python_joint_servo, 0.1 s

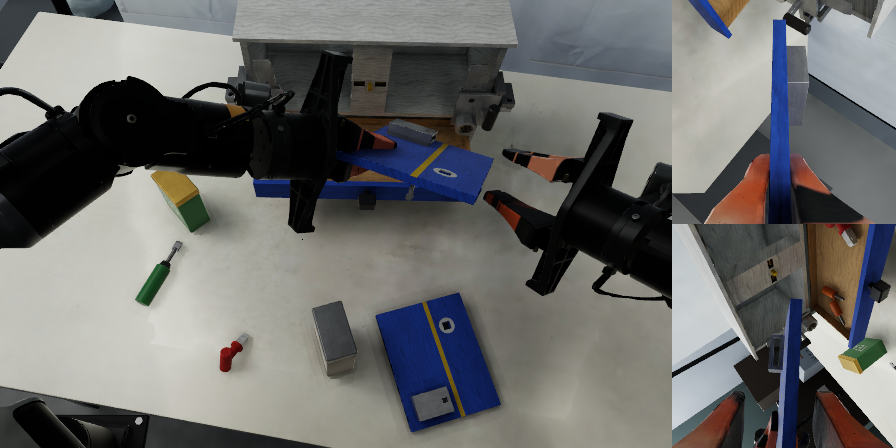R joints -1 63 -46 68 42 39, 291 -132 308, 63 67 -39, -60 11 -79, 39. L joints -34 79 -69 -48 40 -61, 305 -4 309, 43 -77 -47, 61 -13 78, 8. Camera 6 -3 704, 47 6 -88, 14 -99 1
right.servo_j([-0.016, 1.100, -0.799, 1.190, 0.737, 0.675])
right.gripper.move(0.039)
left.servo_j([-0.593, 1.387, -1.196, -0.841, 0.702, -1.071])
left.gripper.move(0.008)

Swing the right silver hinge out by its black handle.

right.servo_j([-0.068, 1.110, -0.795, 0.928, 0.698, 0.720])
right.gripper.move(0.040)
left.servo_j([-0.638, 1.419, -1.269, -0.668, 0.710, -1.091])
left.gripper.move(0.000)
